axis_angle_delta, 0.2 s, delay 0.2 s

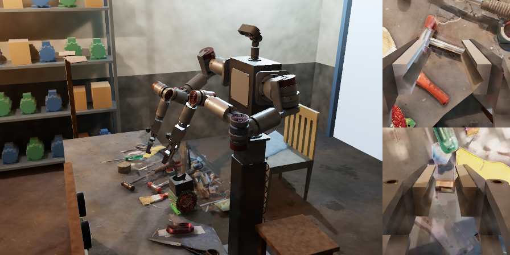R 502 -168 57, 31 -13 -94, -37 -93 1, 20. L 499 197 155, 29 -29 -91, -70 -72 0, 36. Camera 943 1736 899, -32 -88 -34, -94 35 0

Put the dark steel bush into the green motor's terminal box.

right position: 0.1 0.2 1.5; rotation: 0.36 -0.87 0.34 0.6; gripper: 1.1
left position: 0.1 -0.1 1.3; rotation: 0.16 -0.29 -0.94 0.8; gripper: 2.8
